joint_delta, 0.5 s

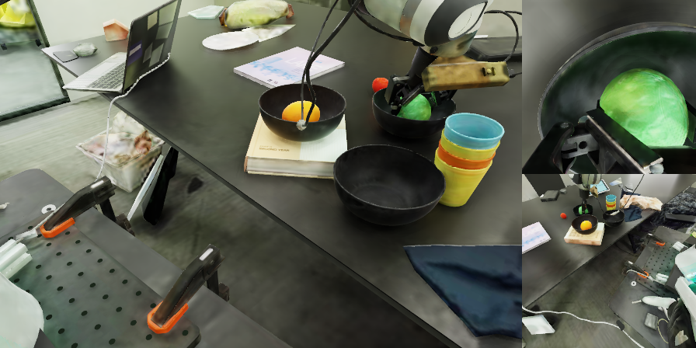R joints -22 72 20 -59 -6 140 -59, 801 -97 38, 22 22 -95, -71 71 0, 70. Camera 54 -310 410, 61 53 -60, 64 -77 -3

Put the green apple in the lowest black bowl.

R482439504439505492502520
